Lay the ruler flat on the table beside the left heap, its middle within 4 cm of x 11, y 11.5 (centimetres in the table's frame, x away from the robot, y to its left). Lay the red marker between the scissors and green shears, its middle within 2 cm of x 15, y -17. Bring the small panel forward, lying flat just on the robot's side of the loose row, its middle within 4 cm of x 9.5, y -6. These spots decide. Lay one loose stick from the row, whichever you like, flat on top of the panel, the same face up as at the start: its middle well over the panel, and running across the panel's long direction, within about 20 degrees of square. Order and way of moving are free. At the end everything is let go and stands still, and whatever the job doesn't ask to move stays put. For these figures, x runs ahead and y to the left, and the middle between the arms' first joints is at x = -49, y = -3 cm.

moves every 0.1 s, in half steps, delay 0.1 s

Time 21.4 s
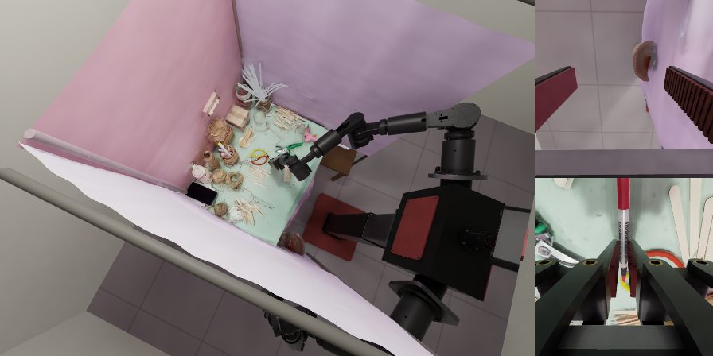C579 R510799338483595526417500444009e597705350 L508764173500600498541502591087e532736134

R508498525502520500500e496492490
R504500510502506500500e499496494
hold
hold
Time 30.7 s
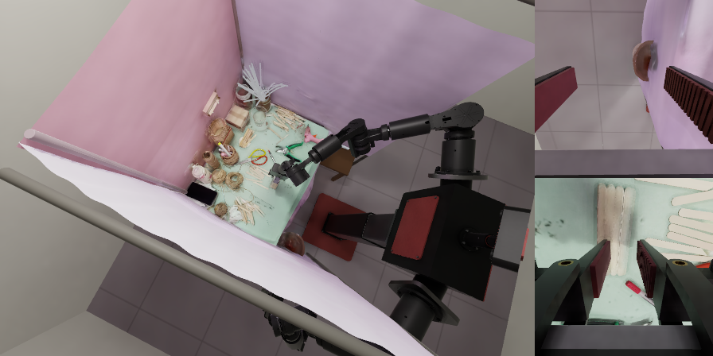C579 R513795311490599505407489534028e595699341 L508764173500600498541502591087e532736134

R500498500500500500505
hold
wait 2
R498500500500498500500e500502502
R496502503500492500500e500502502
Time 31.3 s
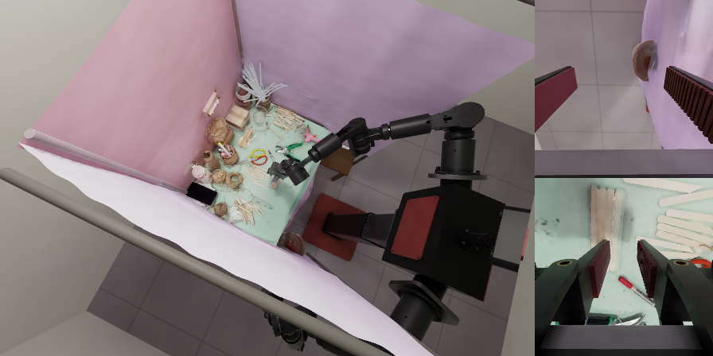C579 R512793312489599505407488534030e594697341 L508764173500600498541502591087e532736134

R495504505502484502500e501502506
R491504508505474503500e501504506
R487506510507468503500e501504504
R486508512508464501500e500502500
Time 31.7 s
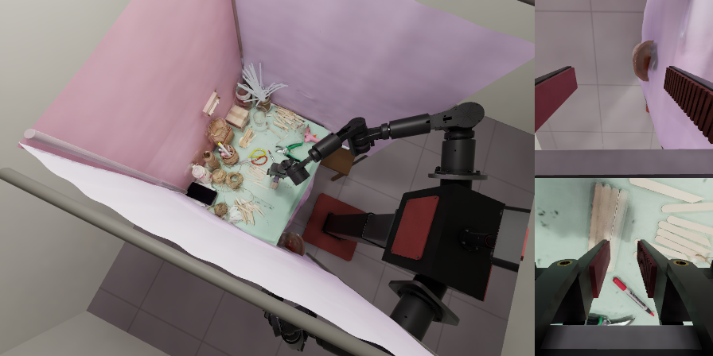C579 R511794312488599505403487519030e594698342 L508764173500600498541502591087e532736134

R486508512509458503500e500502502
R484508513511454502500e502506510
R482508515512450502500e501504506
R482508515512450502500e501506508
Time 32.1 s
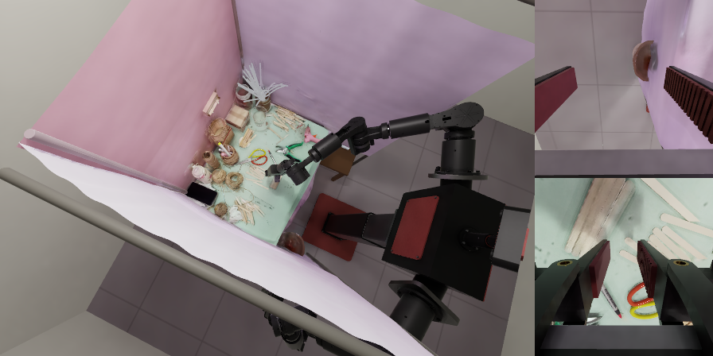C579 R508796314484598507402485485030e594699343 L508764173500600498541502591087e532736134

R482508515512448502500e501506508
R482510515512448500500e501506508
R484510513514450500500e501504506
R485508510514452502500e501506508
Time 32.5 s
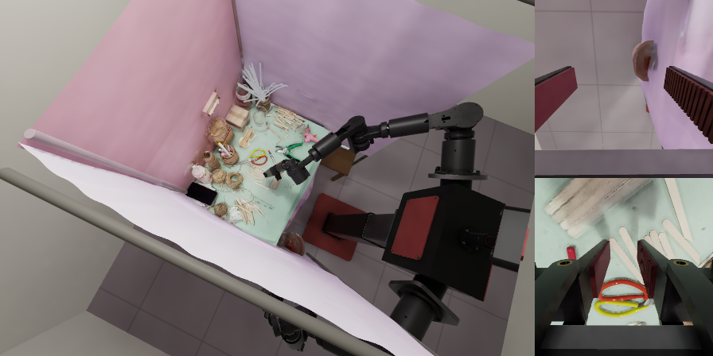C579 R504798317480597510417488446030e595700344 L508764173500600498541502591087e532736134

R485508510514454500500e502506510
R488508512512458500500e501504506
R489506508512462500500e501506508
R489506506510466500500e501504504
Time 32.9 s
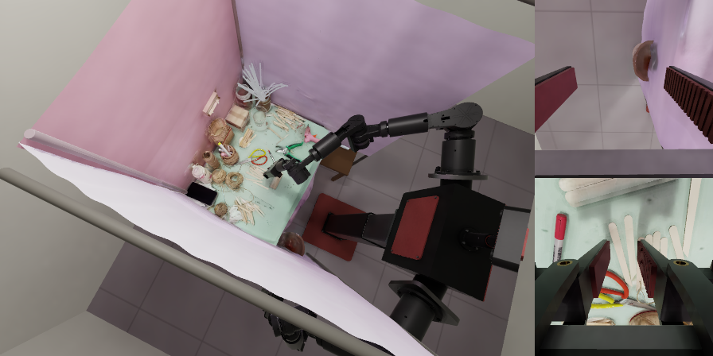C579 R502799320476596512440495420030e595701346 L508764173500600498541502591087e532736134

R490504504508474499500e501504504
R495504505506480499500e500502502
R496502503504488499500e501502504
Re500502502
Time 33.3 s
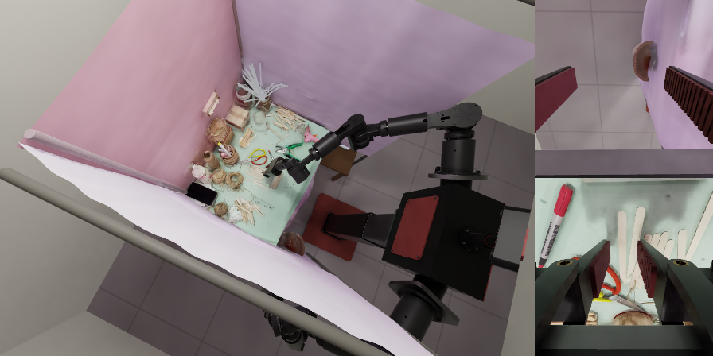C579 R500800322474596513455500411030e595701346 L508764173500600498541502591087e532736134

hold
hold
hold
hold
R506502499500502500488
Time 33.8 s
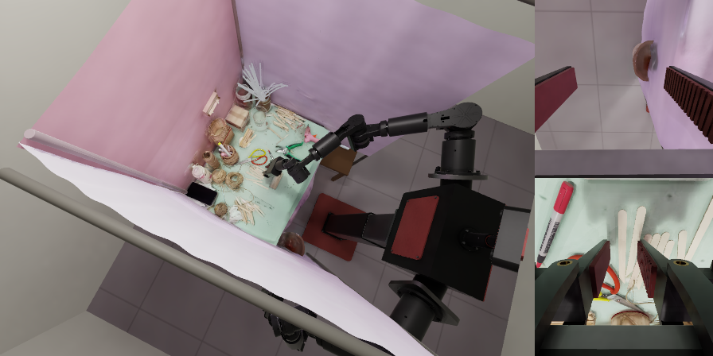C579 R500800322474596513457501410030e595702346 L508764173500600498541502591087e532736134

R510506498500502500489
R510506498500500500492
R508506501
R508506501
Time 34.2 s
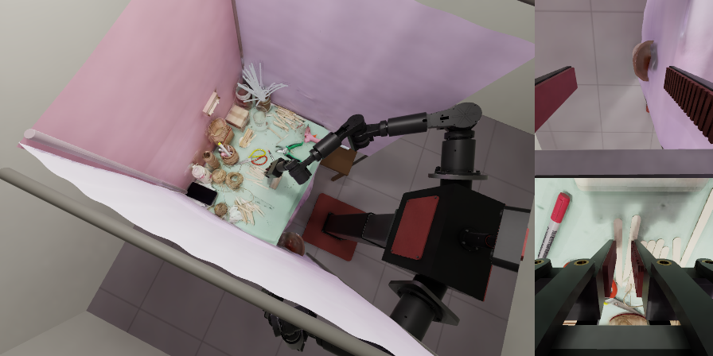C579 R501801320474596513456500410017e596703347 L508764173500600498541502591087e532736134

R506504501
R504504501500502500500
R504506501
R504506499
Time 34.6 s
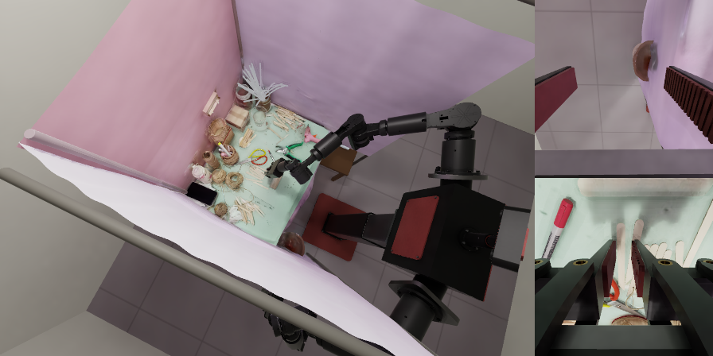C579 R503802321474596513456500410017e596704348 L508764173500600498541502591087e532736134

R504506499
R504504499
R502504500
R500504500e504512499
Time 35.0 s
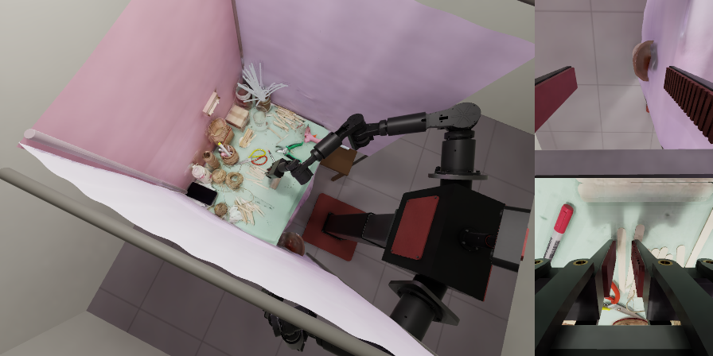C579 R503803320474596513456500410017e597705349 L508764173500600498541502591087e532736134

R500506502e506512499
R500506502
R502506500
hold
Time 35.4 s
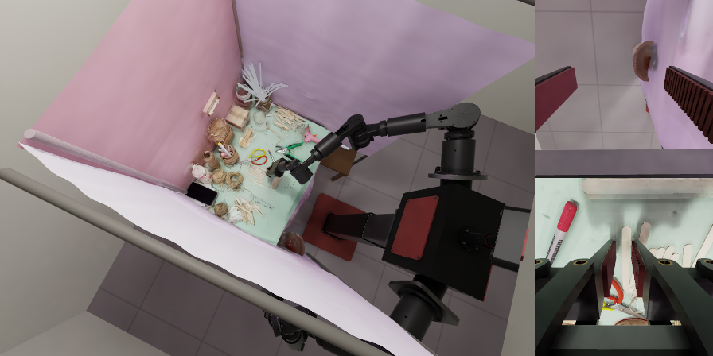C579 R503804322474595514455501411017e597706349 L508764173500600498541502591087e532736134

R500504500
R500504500
hold
R500504500
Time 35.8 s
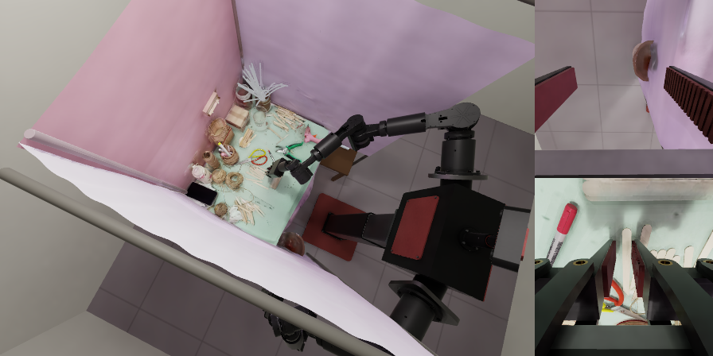C579 R503804322474595514455501411017e597706349 L508764173500600498541502591087e532736134

R500506500
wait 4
R498498500
R500496500
R500500500500500500482
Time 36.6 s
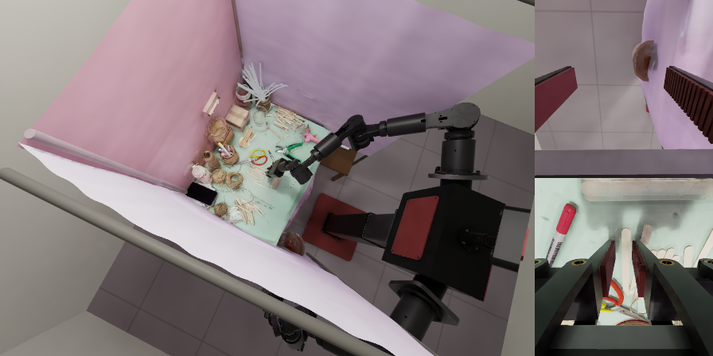C579 R503804322474596514455500411018e597706348 L508764173500600498541502591087e532736134

R500502500500500500482
R500500500500500500491
R500500500500500500493
R500502500500500500493
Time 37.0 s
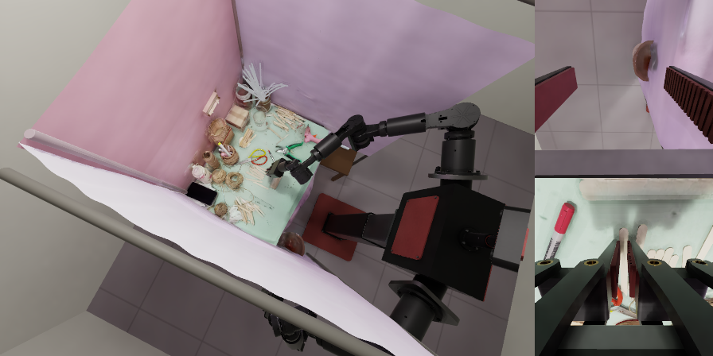C579 R503804322473595514455500411008e597706349 L508764173500600498541502591087e532736134

R500500500500500500493
R500488500
R500476500
R507464493
R516458487500496502493
R511476490
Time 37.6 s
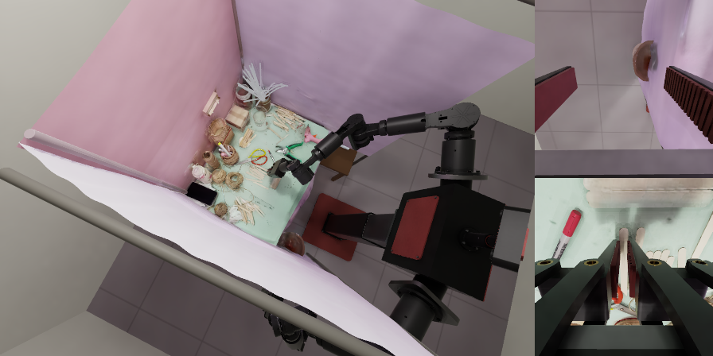C579 R505800320474596513456500410008e597706350 L508764173500600498541502591087e532736134

R502494500
hold
hold
hold
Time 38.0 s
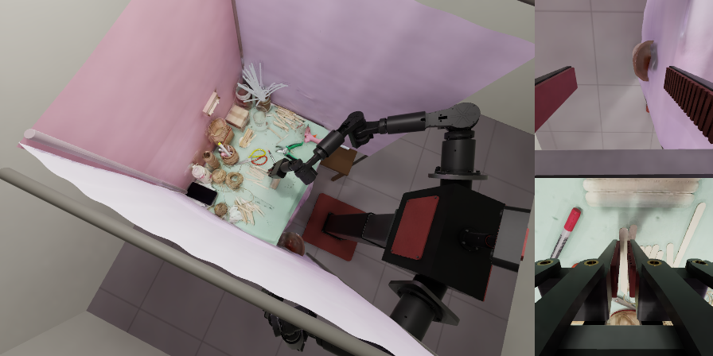C579 R505797319472595513457500410008e598706352 L508764173500600498541502591087e532736134

hold
R513504490e502508498
R541512465502496498493e512530498
R569518440502494498493e523554494
R584516430500494498493e532566495
R579506435498494500493e532560497
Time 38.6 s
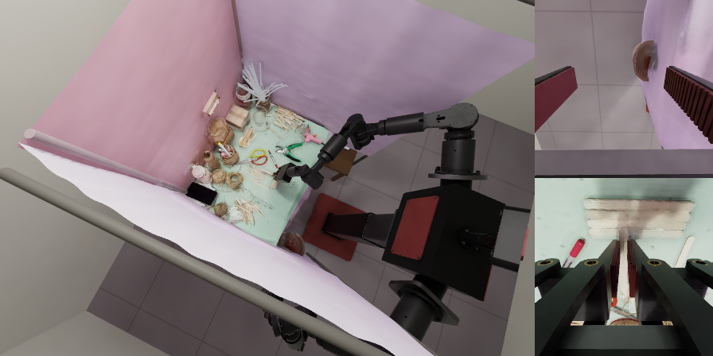C579 R515799312473595514458502409008e600712352 L508764173500600498541502591087e532736134

R552502459e522540500
R521502482e510518500
R503500495
hold
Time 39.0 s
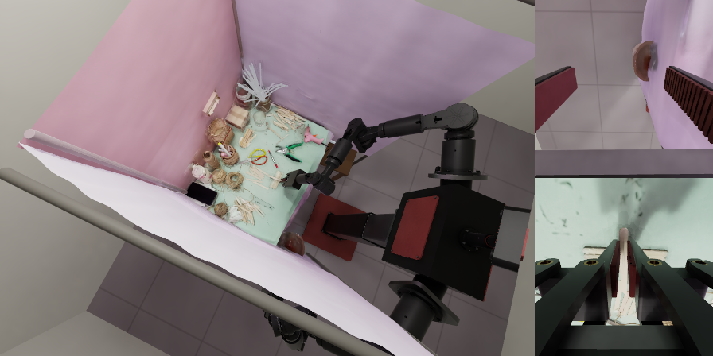C579 R524800305473595513460501408008e604720352 L508764173500600498541502591087e532736134

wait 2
R500506500
R500512500
R502512498
R502510500
R500508500
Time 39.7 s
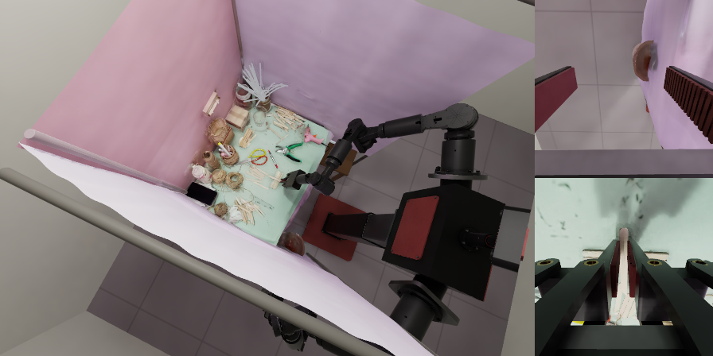C579 R524802305473595513460501408008e605720351 L508764173500600498541502591087e532736134

R500506500
R500502500498500500515
R500502500498500500515
R500502502500500500514
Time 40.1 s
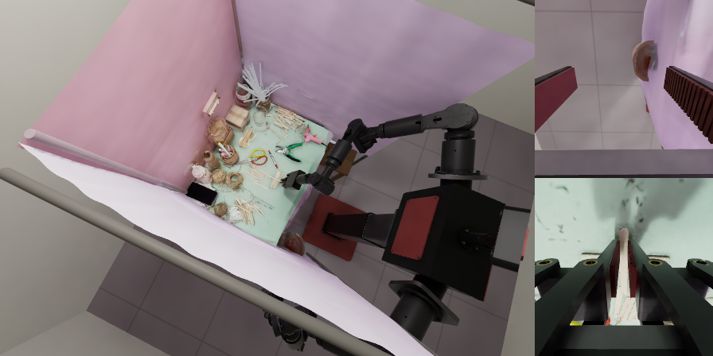C579 R524803305473595512460500408013e605721351 L508764173500600498541502591087e532736134

R500500500500500500505
hold
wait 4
R500488500
R500476500
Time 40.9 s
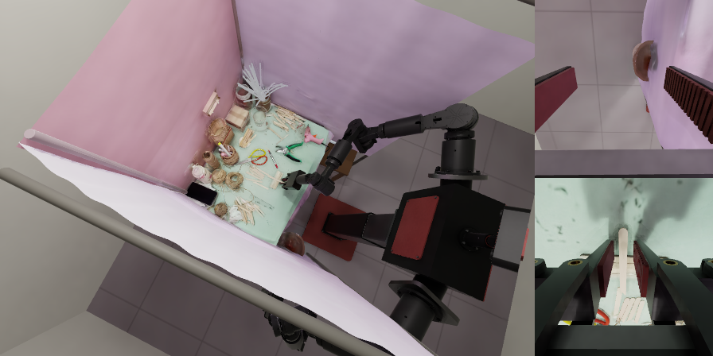C579 R525803305473595512460500408021e605721351 L508764173500600498541502591087e532736134

R503448495500500500540
R507428491500500500540
R510418486500500500539
R513418482500500500520
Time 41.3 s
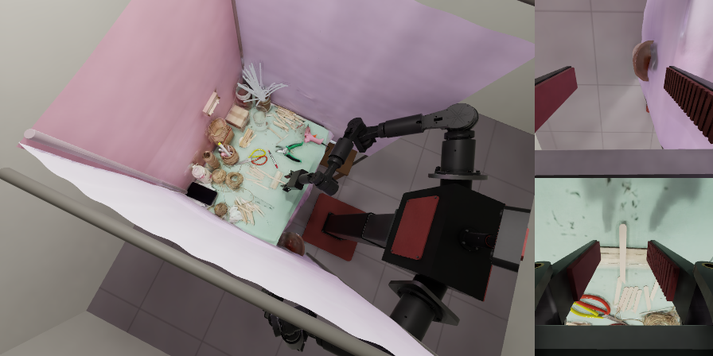C579 R527793304474596512460501408057e603718352 L508764173500600498541502591087e532736134

R508450487500500502507
R501484496
hold
hold
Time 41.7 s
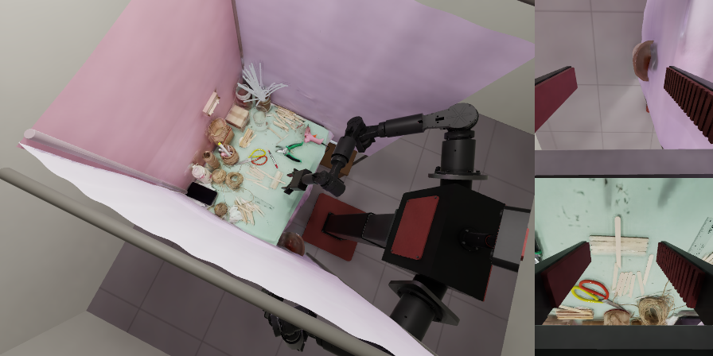C579 R527783301472595512460500408070e601715351 L508764173500600498541502591087e532736134

hold
hold
hold
hold
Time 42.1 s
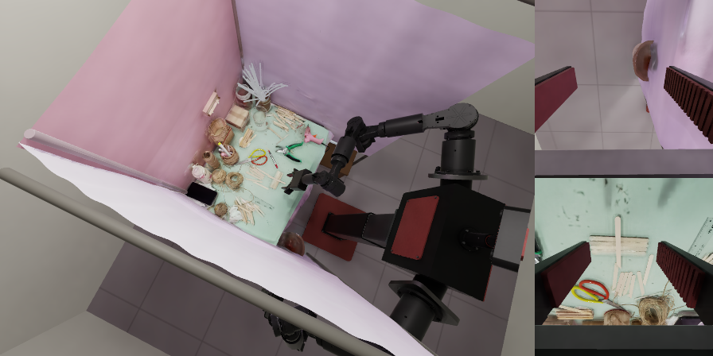C579 R527783301472595512460500408070e601715351 L508764173500600498541502591087e532736134

hold
hold
hold
hold
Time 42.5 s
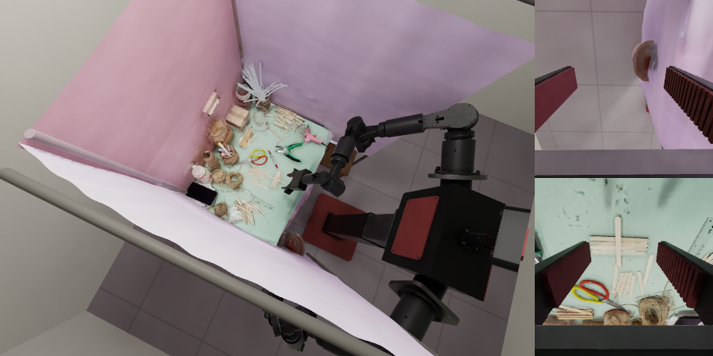C579 R527783301472595512460500408070e601715351 L508764173500600498541502591087e532736134

hold
hold
hold
hold
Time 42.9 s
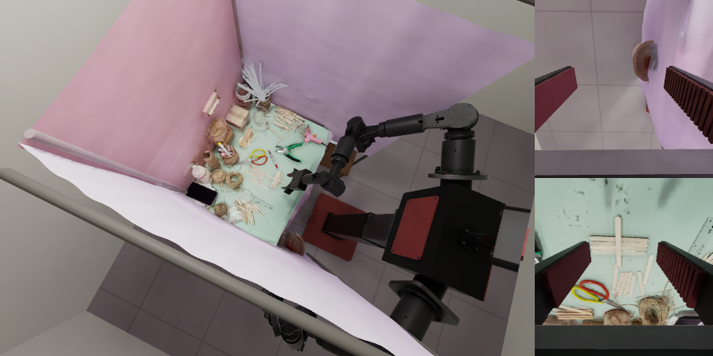C579 R527783301472595512460500408070e601715351 L508764173500600498541502591087e532736134

done
